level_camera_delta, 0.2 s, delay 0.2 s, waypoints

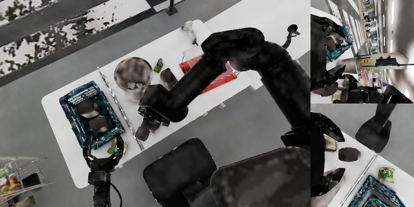R -8 820 173, 0 100 1, -91 0 42, 97. L -213 682 92, -12 17 98, 99 13 10, 97. Camera 956, 0 95 30, 100 0 0

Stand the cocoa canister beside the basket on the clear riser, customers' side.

R499514496498501500500 L499500500500500500500
